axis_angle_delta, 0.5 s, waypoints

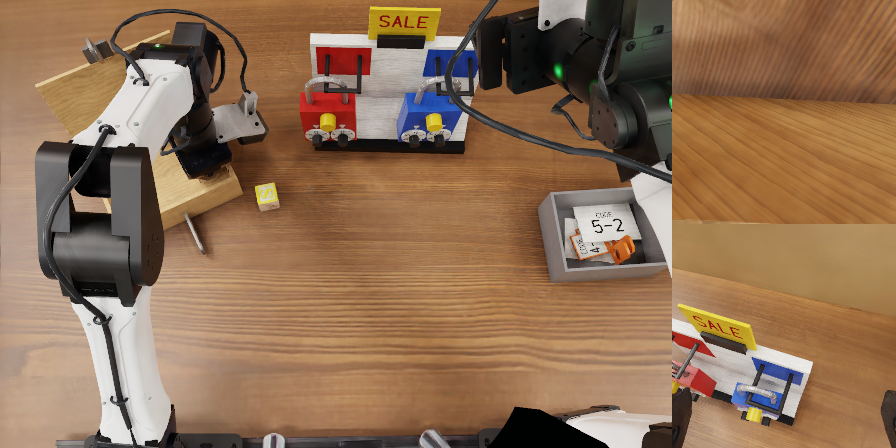R 419 -163 358, 77 22 -60, 27 -96 0, 90. L 418 222 30, -1 6 -100, -88 -47 -2, 29. Camera 12 24 910, 33 0 -94, -2 -100 -1

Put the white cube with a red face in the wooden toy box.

right gripper: 9.1
left position: 0.1 0.0 0.3; rotation: -0.84 -0.48 0.25 0.4; gripper: 5.0
